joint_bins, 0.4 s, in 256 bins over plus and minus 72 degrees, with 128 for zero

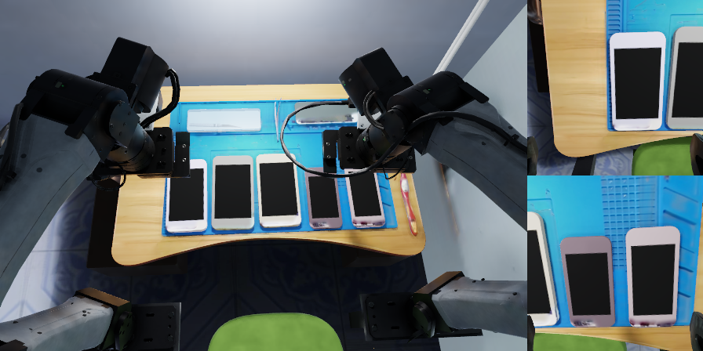R joints 28 82 67 -65 3 28, 249 -150 131, 18 4 -98, -2 -100 -4, 98. L joints -21 76 71 -74 -4 -21, 237 192 168, 19 1 -98, 1 -100 -1, 96. Camera -10 40 723, 37 -5 -93, -4 -100 3

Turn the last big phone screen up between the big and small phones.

113 122 130 122 127 114 255 128 128 128 128 128 128 251
